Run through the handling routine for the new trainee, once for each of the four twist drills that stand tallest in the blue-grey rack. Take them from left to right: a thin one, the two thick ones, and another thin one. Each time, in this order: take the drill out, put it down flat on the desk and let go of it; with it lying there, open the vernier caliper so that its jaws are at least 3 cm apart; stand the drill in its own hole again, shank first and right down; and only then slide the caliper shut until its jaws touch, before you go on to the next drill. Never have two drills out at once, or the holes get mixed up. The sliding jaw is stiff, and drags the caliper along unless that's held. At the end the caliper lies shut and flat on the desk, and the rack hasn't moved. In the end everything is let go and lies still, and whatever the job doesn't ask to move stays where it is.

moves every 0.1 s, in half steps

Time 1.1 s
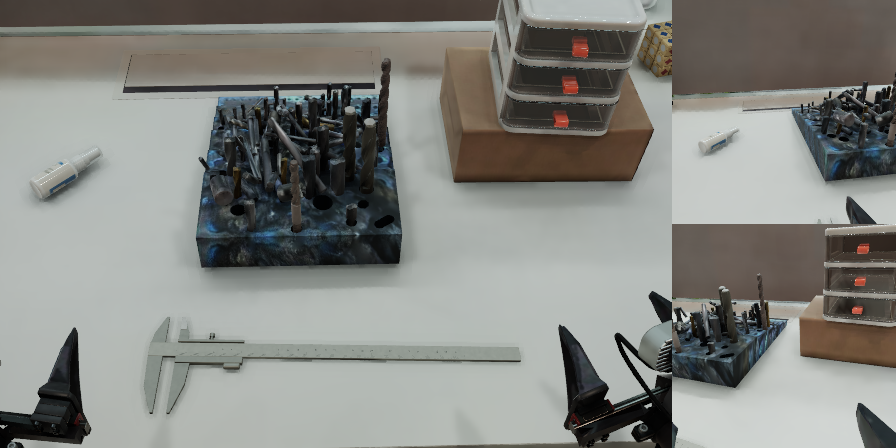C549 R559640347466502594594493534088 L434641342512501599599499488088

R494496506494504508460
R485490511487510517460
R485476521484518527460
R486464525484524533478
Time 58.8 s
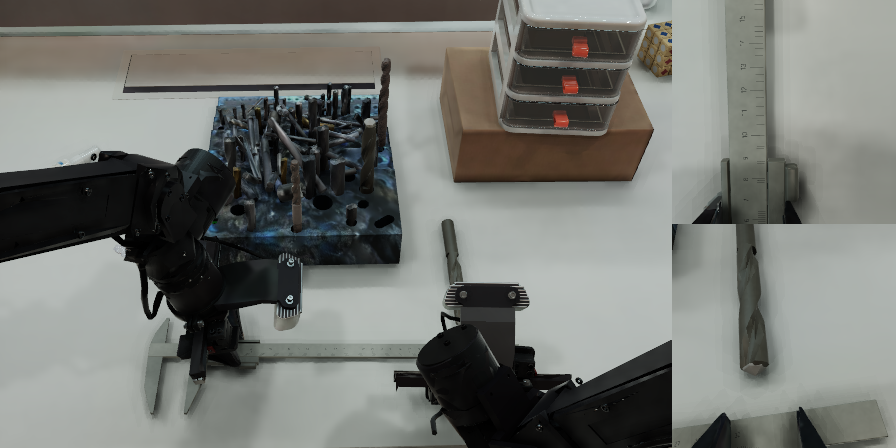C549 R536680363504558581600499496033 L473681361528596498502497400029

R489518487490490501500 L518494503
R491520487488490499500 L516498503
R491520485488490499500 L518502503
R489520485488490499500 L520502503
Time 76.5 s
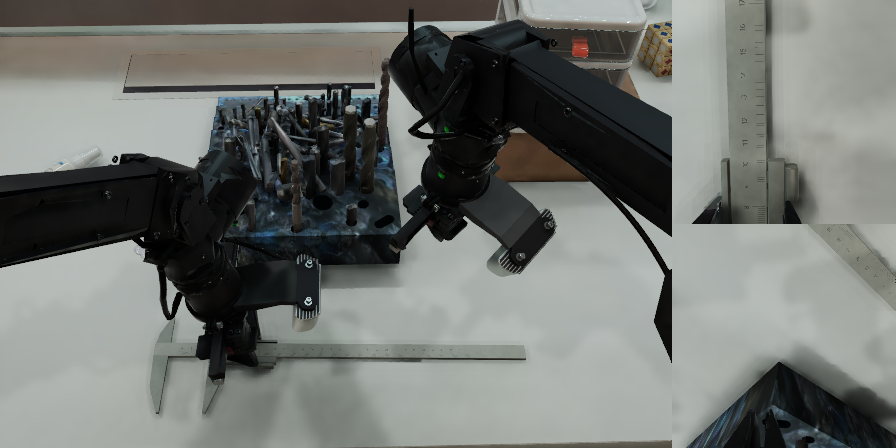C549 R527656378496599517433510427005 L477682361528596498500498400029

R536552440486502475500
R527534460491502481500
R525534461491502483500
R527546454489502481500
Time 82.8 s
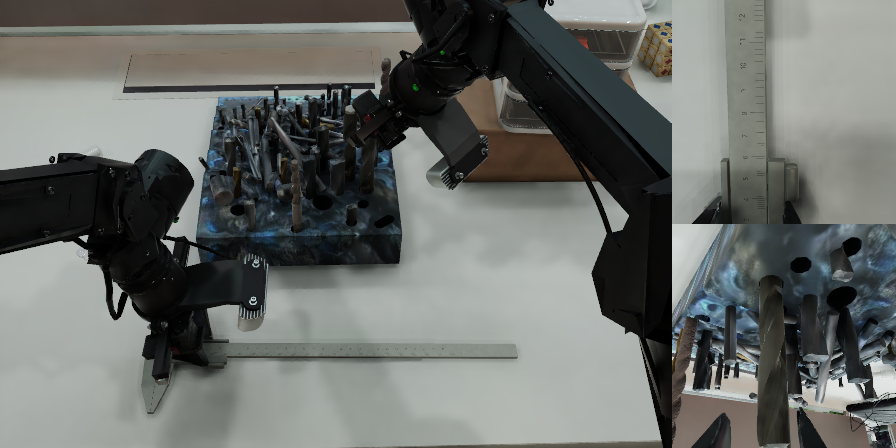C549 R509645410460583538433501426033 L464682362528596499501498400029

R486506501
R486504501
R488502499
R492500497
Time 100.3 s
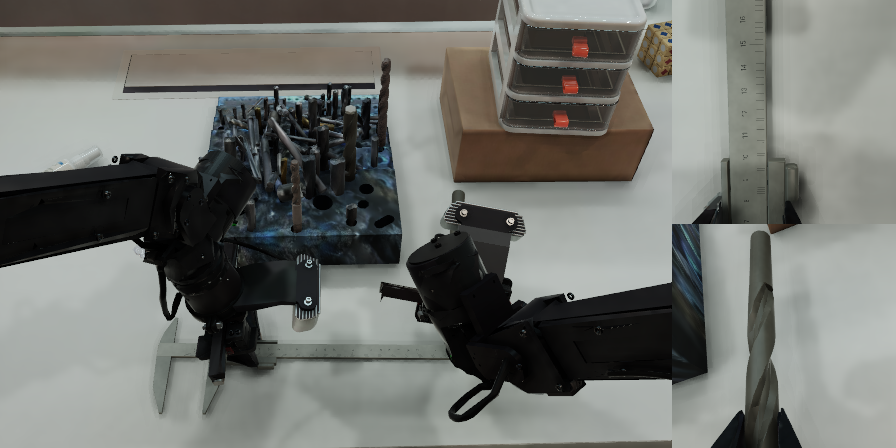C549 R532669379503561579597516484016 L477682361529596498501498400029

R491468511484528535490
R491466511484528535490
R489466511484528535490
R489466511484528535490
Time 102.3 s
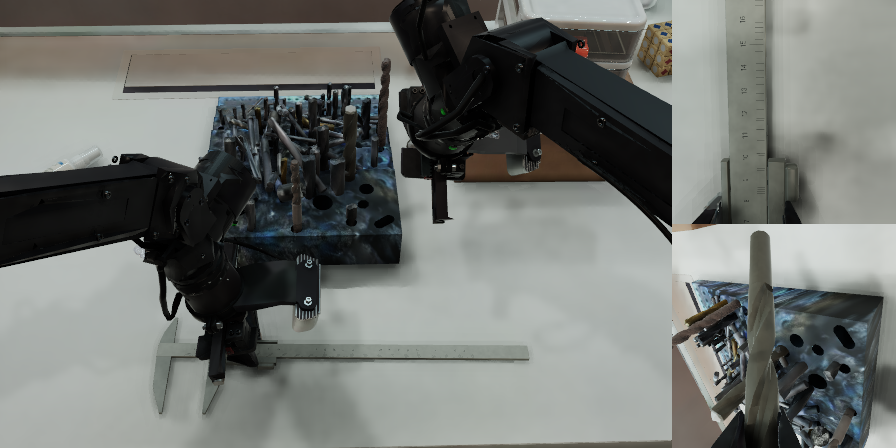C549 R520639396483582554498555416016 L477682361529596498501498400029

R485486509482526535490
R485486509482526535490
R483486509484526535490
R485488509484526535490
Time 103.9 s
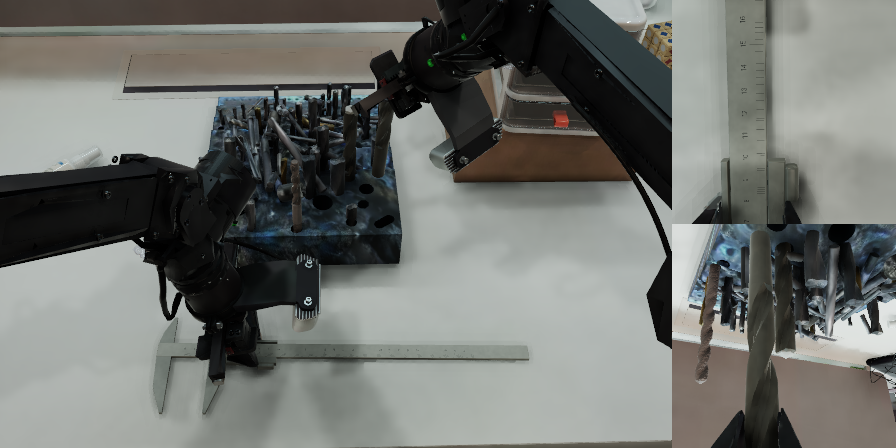C549 R512630407460575553424505436016 L477682361529596498501498400029

R490516497495492510490
R490514495496490506490
R490504493498492506490
R492500495498494506490
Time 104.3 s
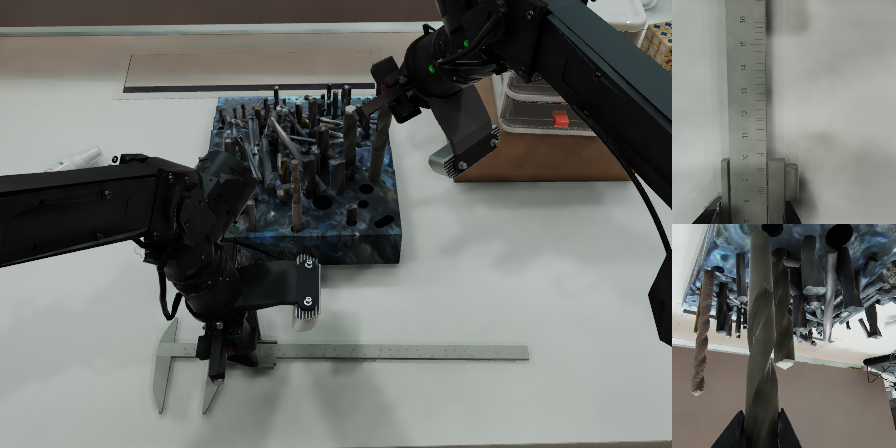C549 R512632408458574552424502435016 L477682361529596498501498400029

R492500494498494506490
R492498494498494506490
R492498494498494504490
R494498496
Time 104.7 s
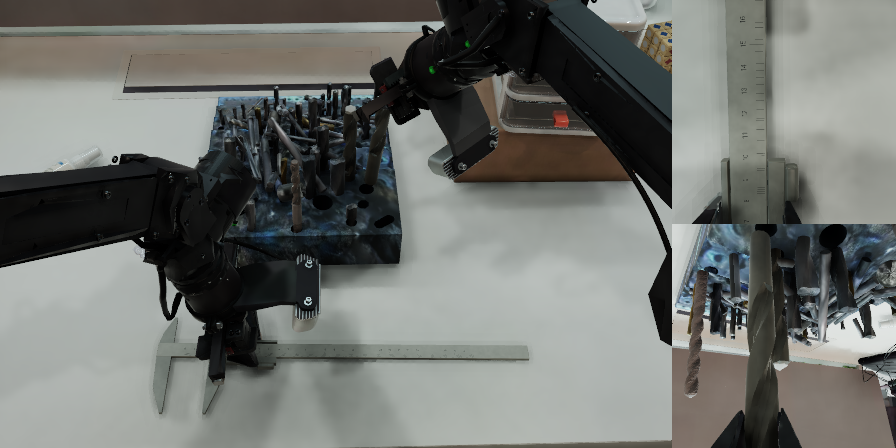C549 R511632407456574551425501434016 L477682361529596498501498400029

R498500496
R498500498
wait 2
R500502498
R500504500500496500490
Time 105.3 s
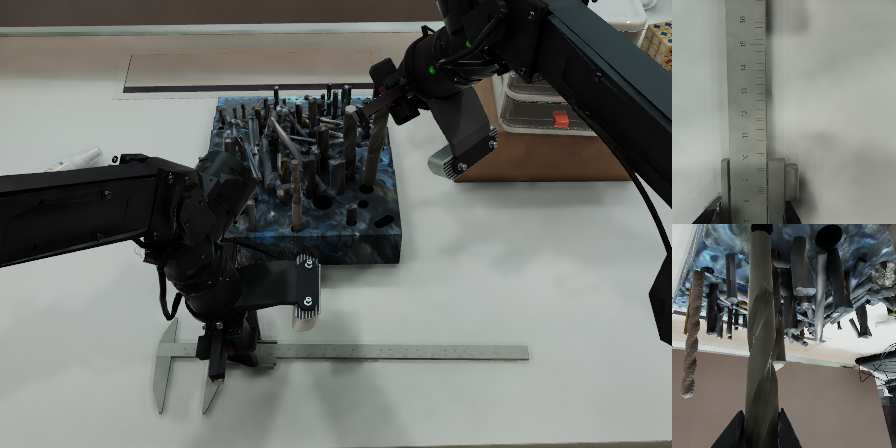C549 R511632407455574550426500433016 L477682361529596498501498400029

R500508500
R500510500500494500490
R498510500
R496508502502494500490
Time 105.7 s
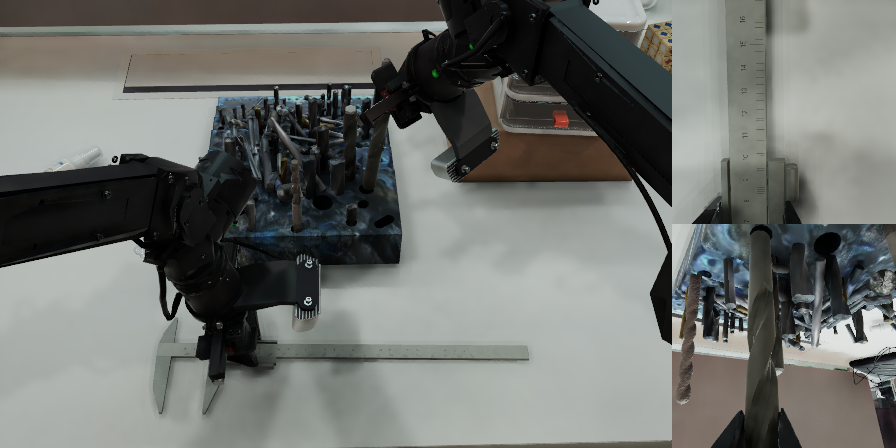C549 R511634407453574548428500430016 L477682361529596498501498400029

R498508502
R498508502502496500490
R500510502502496500490
R498508502
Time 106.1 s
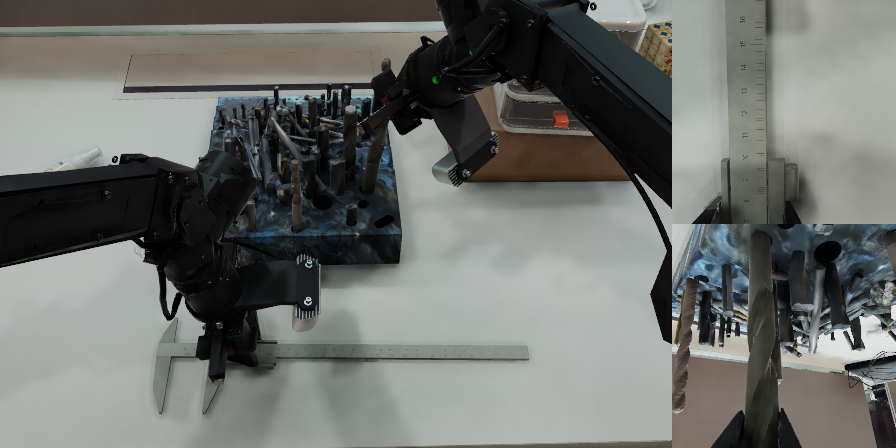C549 R510636407452574547430500429016 L477682361529596498501498400029

R498504502502496500490
R500504502502496500490
R500506502
R500508502500496500490
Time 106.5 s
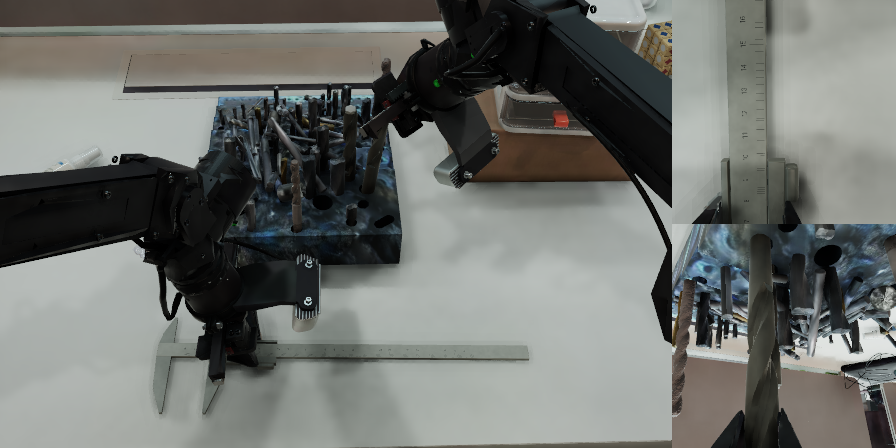C549 R510636407451574546432501427016 L477682361529596498501498400029

R498508502
R498510502
R494514506496500498490
R492518507494500496490
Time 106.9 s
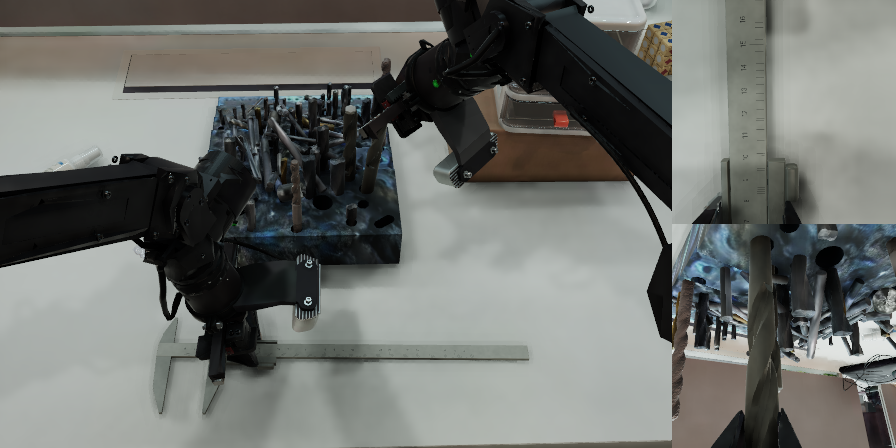C549 R510637408451575545432500426016 L477682361529596498501498400029

R492520505492500494490
R496514504494500494490
R496514504494500494490
R496516504494500494490
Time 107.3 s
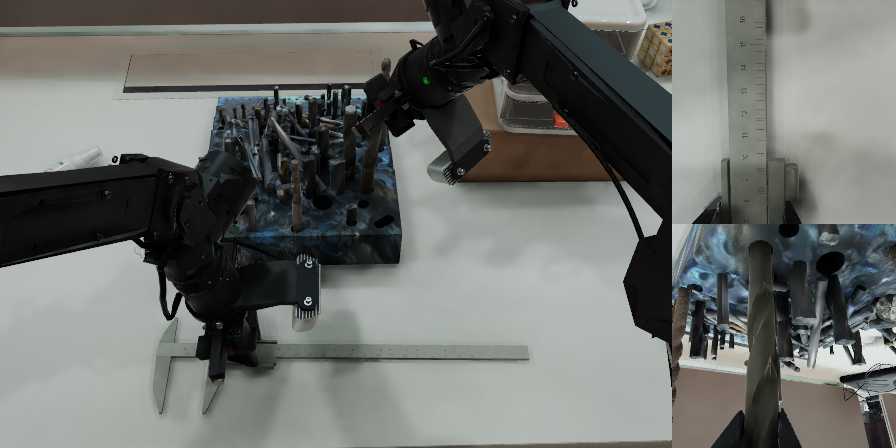C549 R509639409453577543433500426016 L477682361529596498501498400029

R496518504492500494490
R498516502494500494490
R498516502496500494490
R498518502496500496490
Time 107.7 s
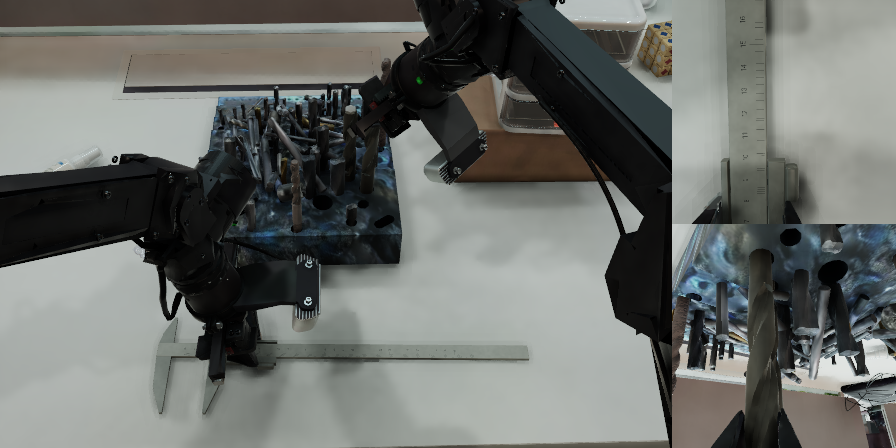C549 R508641410455580540433499426016 L477682361529596498501498400029

R496518502
R498518500496500496490
R498518500
R498518500
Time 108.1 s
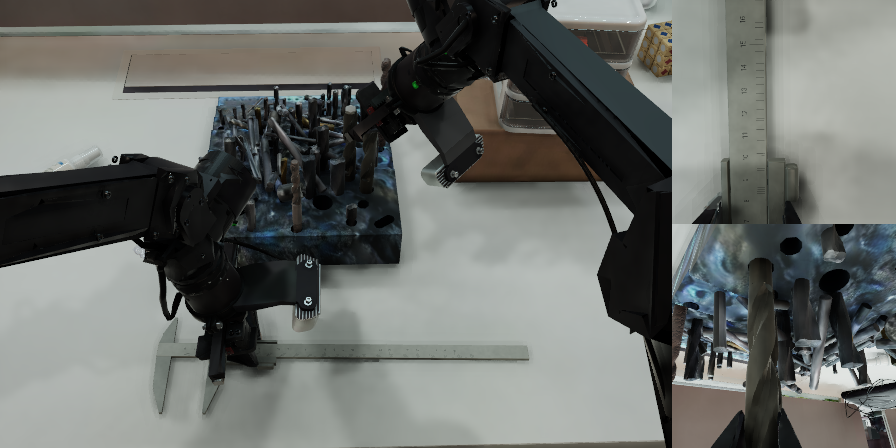C549 R508644410455581539433499426016 L477682361529596498501498400029

R498518500
R498520502498500496490
R498516502
R500510500
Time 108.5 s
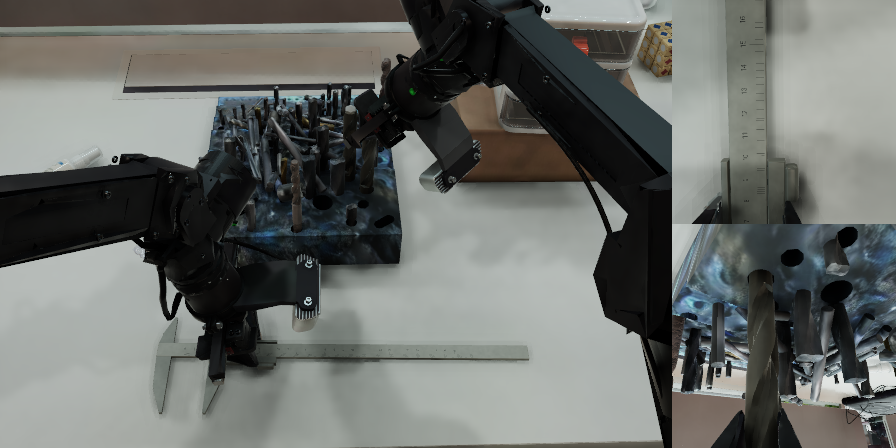C549 R508646410456581538433499426016 L477682361529596498501498400029

R500504500
hold
hold
R502506498
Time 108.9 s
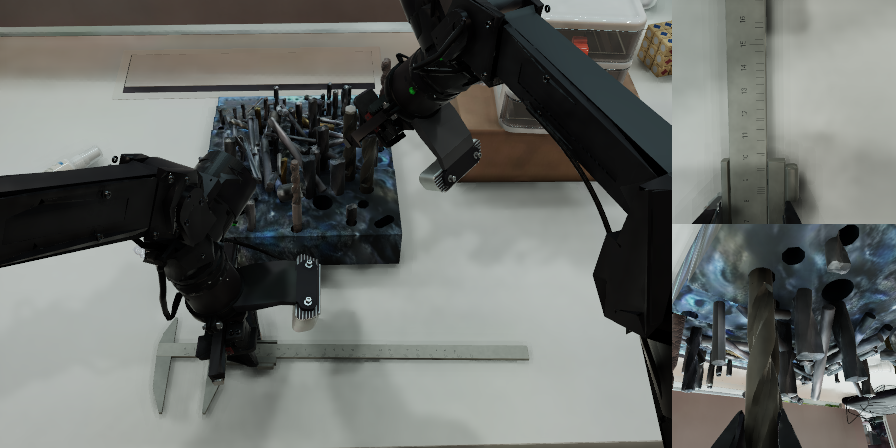C549 R508646410456581538433499426016 L477682361529596498501498400029

R500506498
R500504498
R500504498
hold
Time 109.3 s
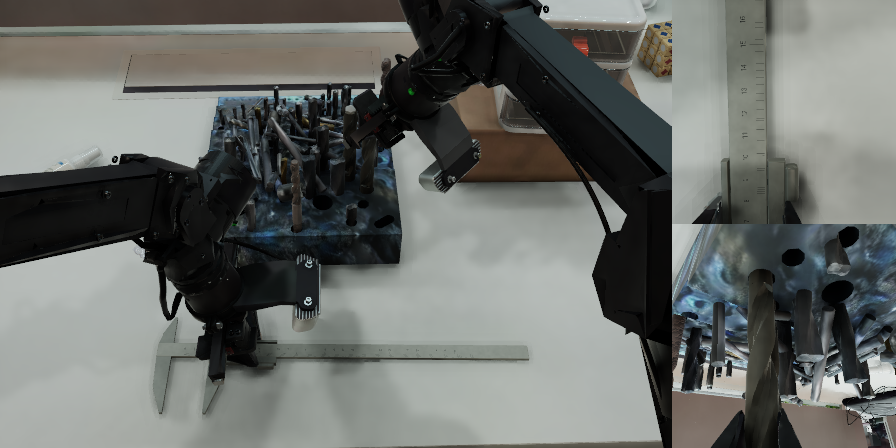C549 R507646410457582538433499426016 L477682361529596498501498400029

hold
hold
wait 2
R500500500500500500519
R500498500500500500519
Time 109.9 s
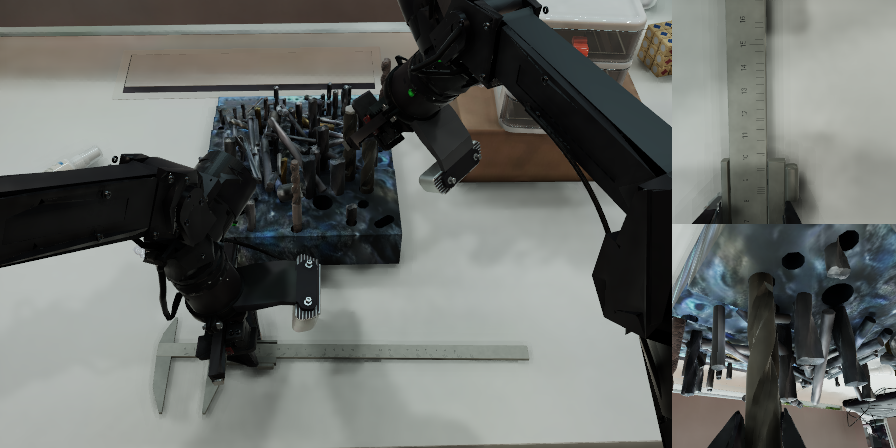C549 R508647410457582538433499426025 L477682361529596498501498400029

R502494498500500500514
R506490494
R513478489
R521464481
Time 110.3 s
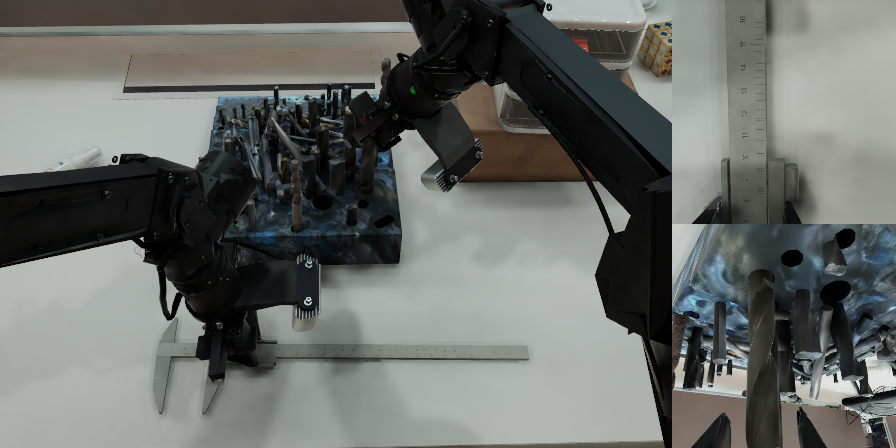C549 R508644409457582538433500426033 L477682361529596498501498400029

R530474466494502494500
R535488452491502487500
R540512440487502479500
R544526435484502475500
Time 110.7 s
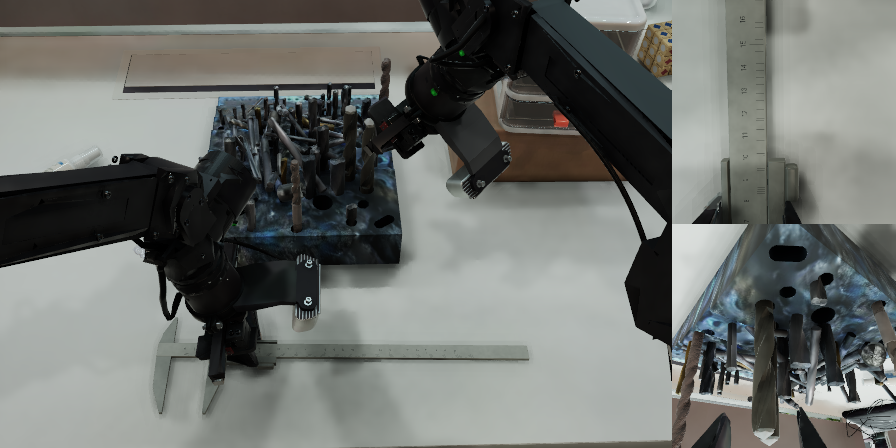C549 R515642401464587534433501426033 L477682361529596498501498400029

R533522450487502481500
R531524450487502481474
R536532442487502477474
R538534438486502475486
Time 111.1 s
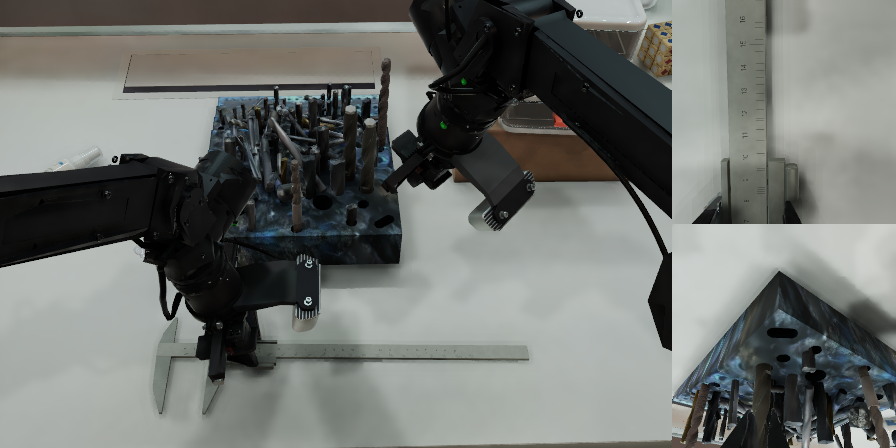C549 R520648391475593527432503426006 L477682361529596498501498400029

R538536440486502475500
R538540440486502475500
R540542438484502473500
R529526460489502481500
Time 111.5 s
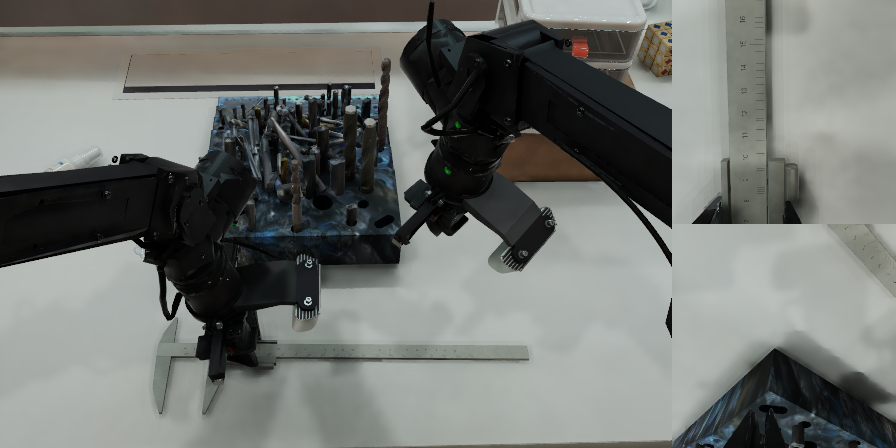C549 R525655380489598519434507425005 L477682361529596498501498400029

R527528460489504481500
R531536450489504479500
R538544442486504475500
R536546444486504475500
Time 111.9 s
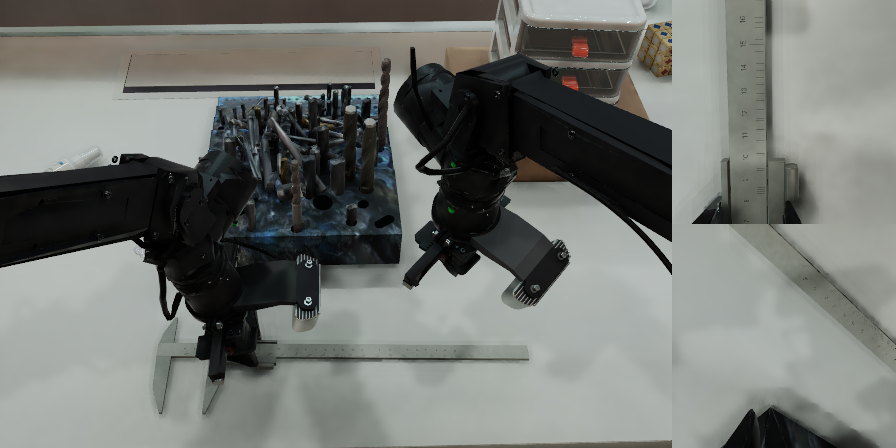C549 R530662371501599512434509426005 L477682361529596498501498400029

R536550444486504475500
R531542452487504477500
R529542460491504479500
R529550462491504479500
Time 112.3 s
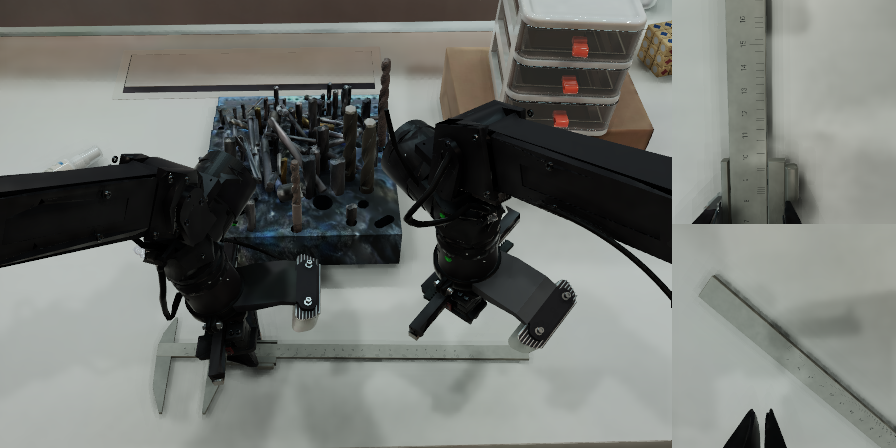C549 R534670363513599505434512426005 L477682361529596498501498400029

R522550473493502486500
R513544489497502492500
R510536497
R508530497
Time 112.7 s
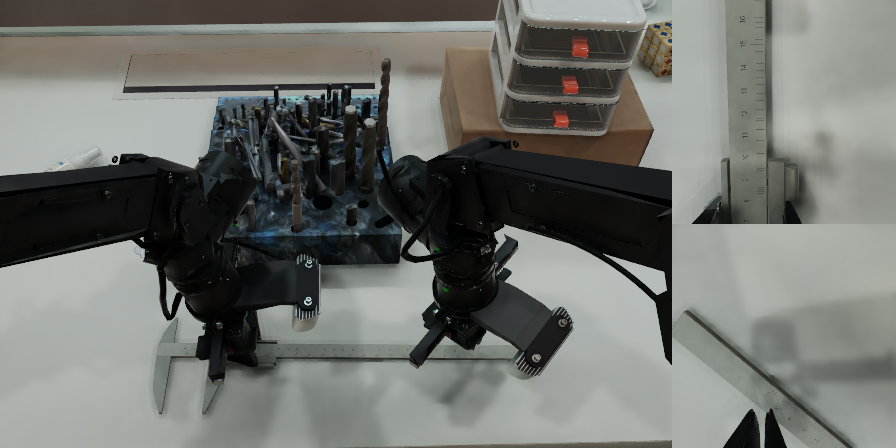C549 R535678361515599504434513426005 L477682361529596498501498400029

R508524497
R510522495
R510520495
R510520495
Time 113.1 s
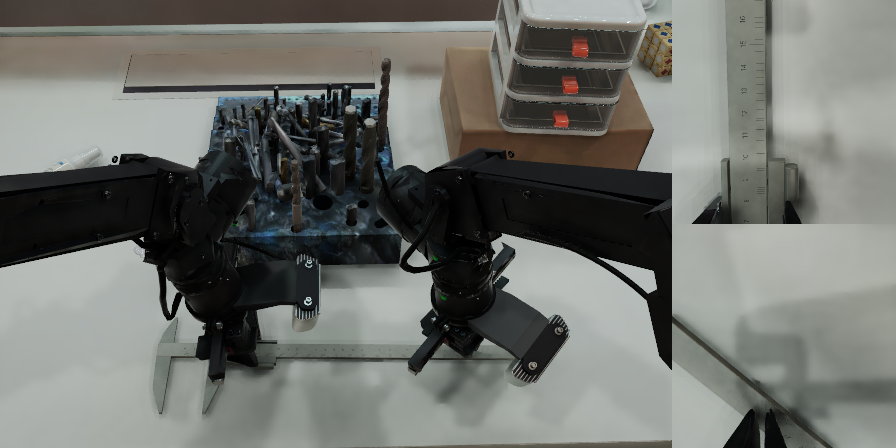C549 R535680361515599504434513426005 L477682361529596498501498400029

R510514495
R510514493
R510514493
R510514493
R516514493 L492500499
R520514493 L484500501
R524514494496502496500 L470500500
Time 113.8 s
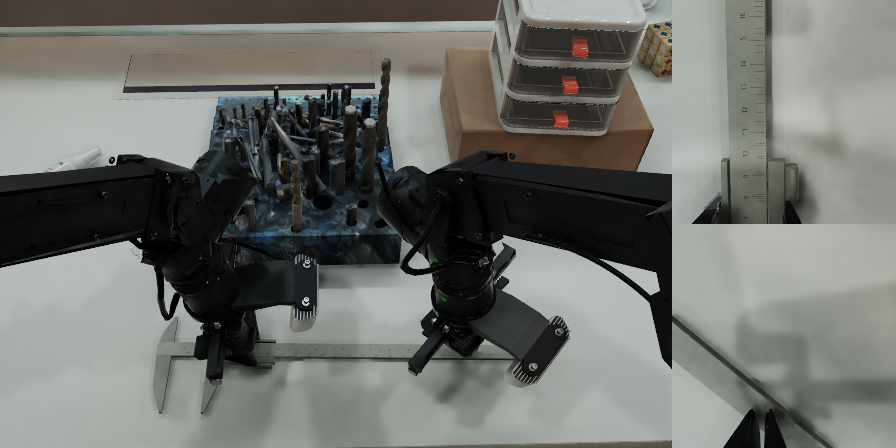C549 R535680361515599505434514426005 L477682362529596499500499400029

R526514494494502496500 L460500497
R527514492494502494500 L468500498
R523514489494502494500 L472500496
R521514489495500492500 L474500496
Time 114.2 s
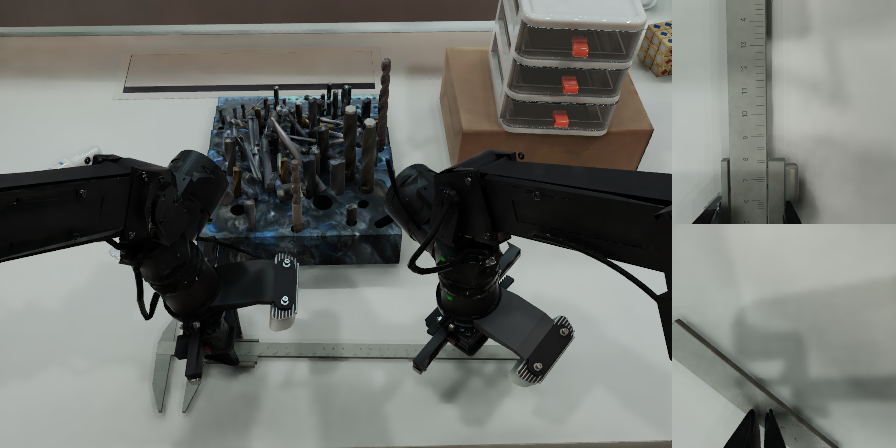C549 R536680362514599506434514426005 L472682362530595499500499400029

R521514489495500492500 L472500496
R521514489493502492500 L476500496
R521514489493502492500 L480500497
R521514489495502492500 L480500497
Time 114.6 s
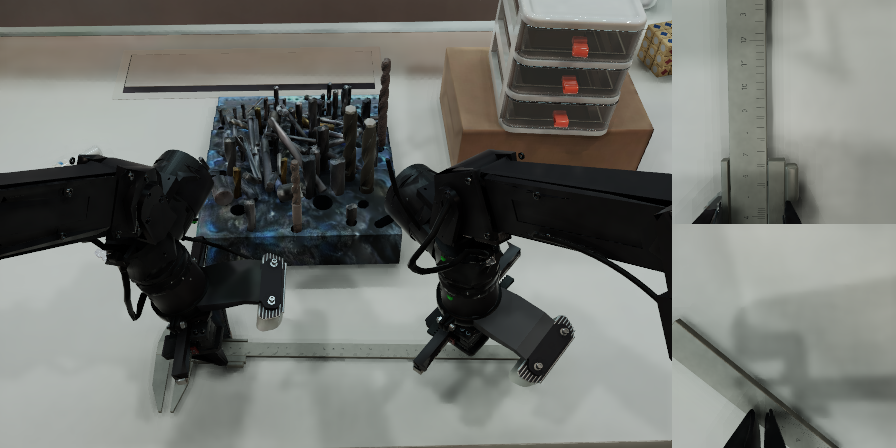C549 R536680362514599506434514426005 L469682362530595499500499400029

R521514489495502492500 L476500496
R521514491495502492500 L476500498
R521514489495502492500 L484500497
R521514489495502492500 L488500497
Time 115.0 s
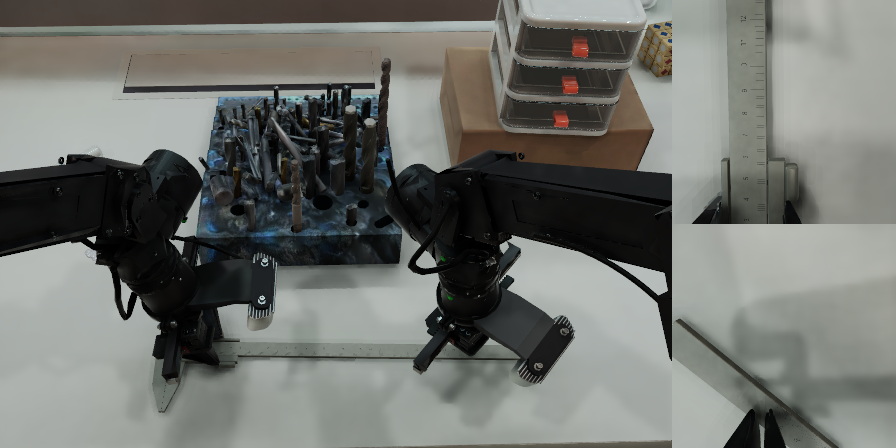C549 R536680362514599506434514426005 L467682362530595499500499400029

R521514489493502492500 L490500497
R521514489493502492500 L490500497
R521514489495502492500 L490500497
R521514489495502492500 L490500497
R521514489495502492500 L492500497
R521514489493502492500 L492500497
R521514489493502492500 L492500497
R521514489493502492500 L494500498
R521514487493502492500
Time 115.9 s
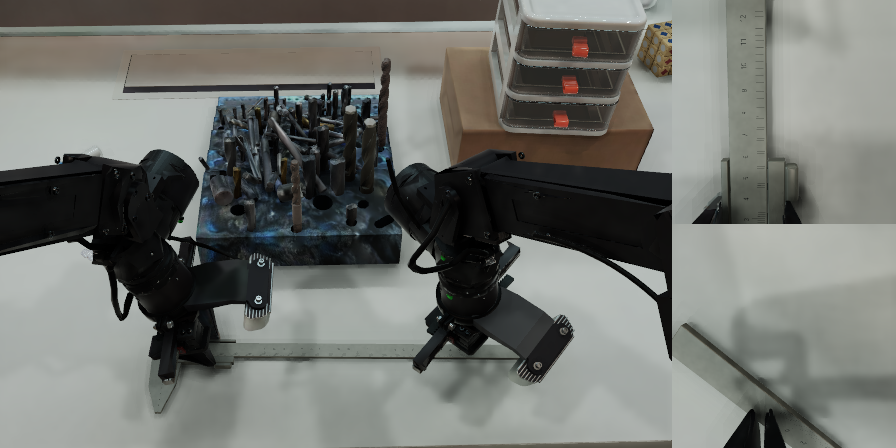C549 R536680362514599506434514426005 L466682361530595498501498400029

R521514487493502492500
R521514487493502492500
R521496487493502492529
R521478487493502492529
R514458499496502496517 L504500502
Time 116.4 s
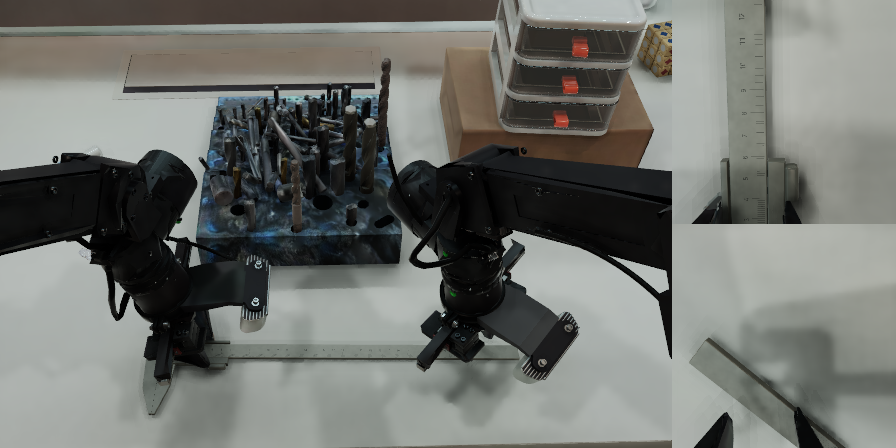C549 R537678362515599505434514426032 L464682361527596498501498400029

R505444518504502500500 L510500503
R499434540512502507500 L510498503
R497432550515504509500 L510500503
R490430563517504513500 L508500503
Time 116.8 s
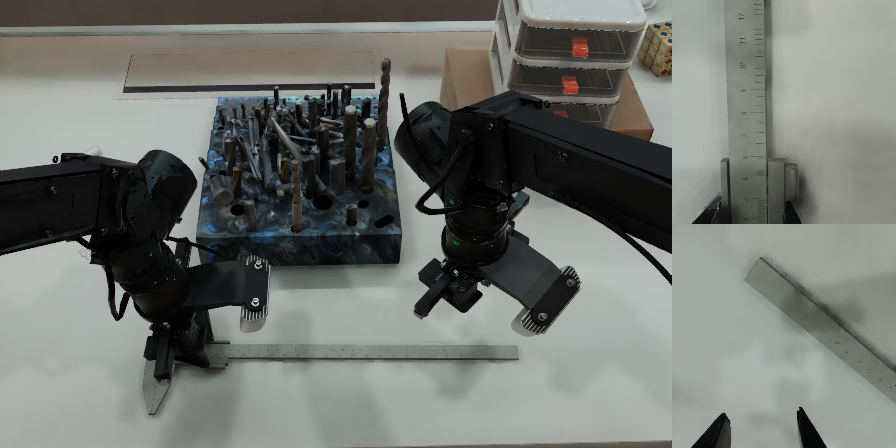C549 R536668370510599513432516429033 L464682361527596498501498400029

R483430571519504515500 L508500503
R479434581521504517500 L508500503
R476440587521504519500 L508498503
R477452577519504519500 L508498503
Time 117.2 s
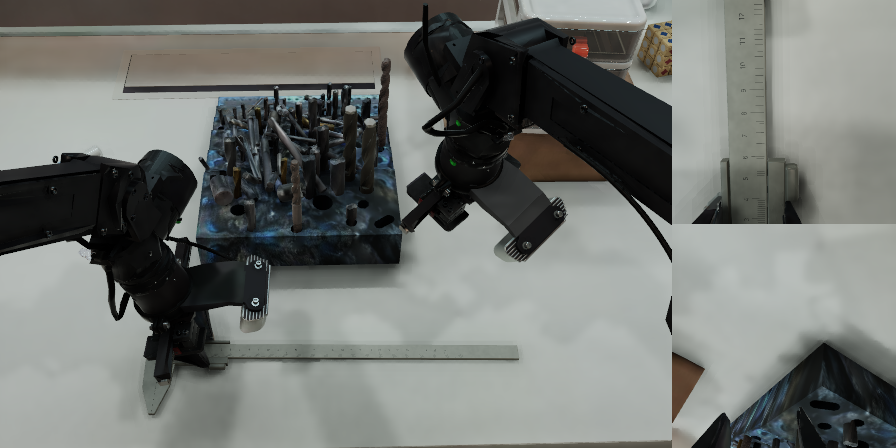C549 R530652389496595531427519434033 L464682361527596498501498400029

R480464567515504517500 L506500502
R480472561513504515500 L506500500
R487482543509504511500 L506498500
R485484545509504513500 L504498498
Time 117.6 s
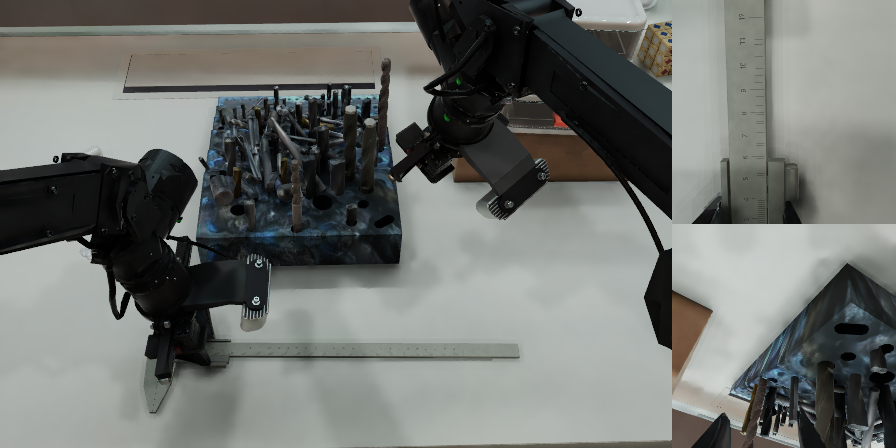C549 R526646400488591541424518437033 L465682362527596499501498400029

R478480555511504517500 L504498498
R476478567515504519500 L504500498
R485486545509504513500 L504498498
R481492545509502515500 L504498498
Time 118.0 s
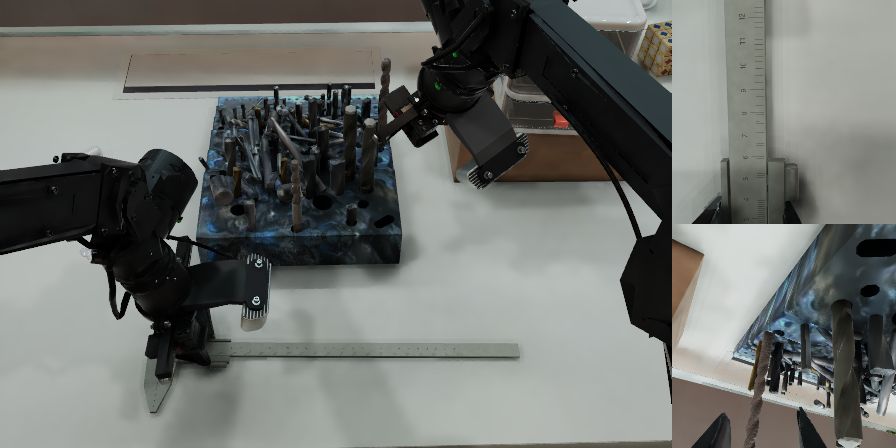C549 R521642410480585548422515440033 L465682362528596499501499400029

R474492556511502519500 L504500498
R474492562513504521500
R474504562512504525500
R472512558510502525500
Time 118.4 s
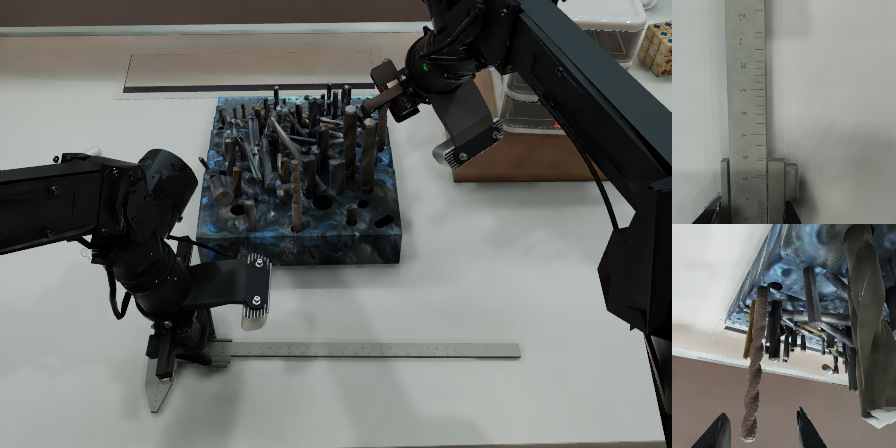C549 R516642421470578555419510442033 L465682362528596499501499400029

R477512551509500521500
R487514539507500518500
R494512534507500516500
R498514532505500514500
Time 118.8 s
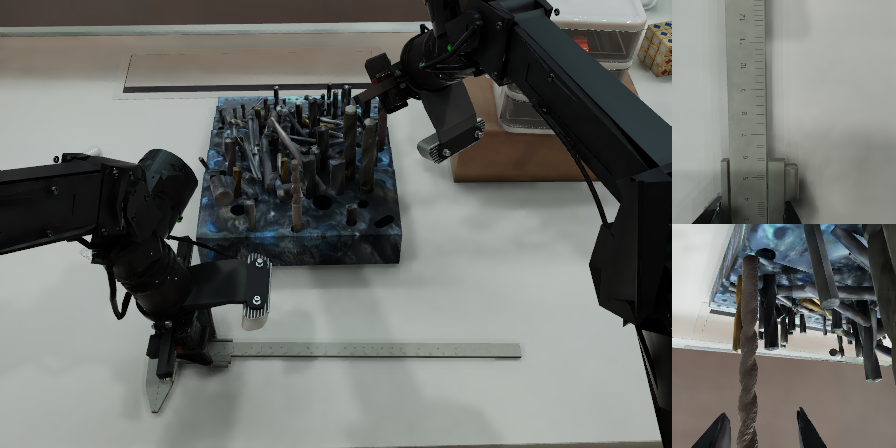C549 R514644429461571559418503442033 L465682362528596499501498400029

R500518526503500512500
R499516516501500508500
R499512514
R497512514
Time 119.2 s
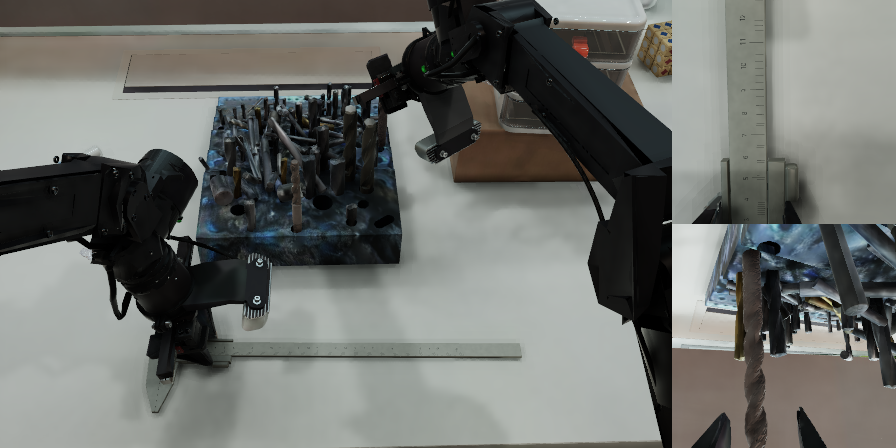C549 R513647432459569560418501442033 L465682362529596499501498400029

R497514514
R497512512
R497512510
R500508506
